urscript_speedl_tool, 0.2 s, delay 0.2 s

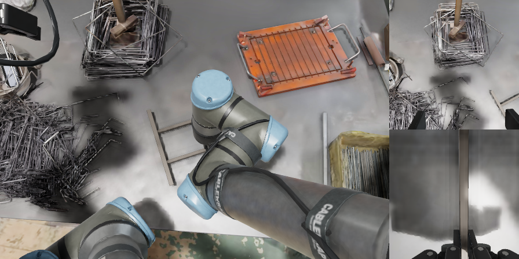R 7 759 290, 1 100 0, 32 0 -95, 10. L -314 359 346, 6 88 47, 99 -1 -10, 88. Camera 775, -4 91 42, 100 4 0

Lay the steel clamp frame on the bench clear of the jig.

speedl(in_tool([0.000, 0.001, 0.002, -0.01, 0.01, 0.00]), a=5) # right
rq_move(187) # right
speedl(in_tool([0.000, 0.000, 0.000, 0.00, 0.00, 0.00]), a=5) # left
rq_move(0) # left
